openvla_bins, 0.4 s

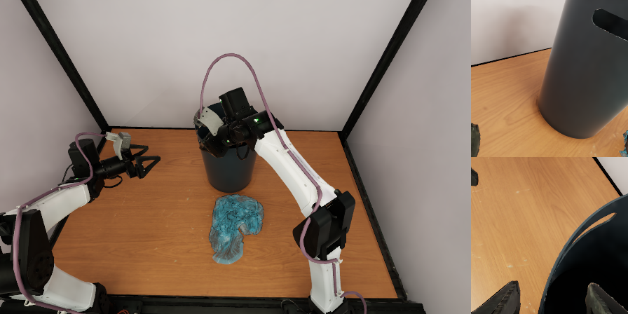R -86 -44 710, -63 13 76, 45 -73 51, 45. L -283 -9 766, 77 -34 55, 64 36 -68, 90. Camera 811, 1 -63 -78

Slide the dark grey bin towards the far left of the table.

128 128 128 128 129 129 255 128 128 128 128 128 128 255
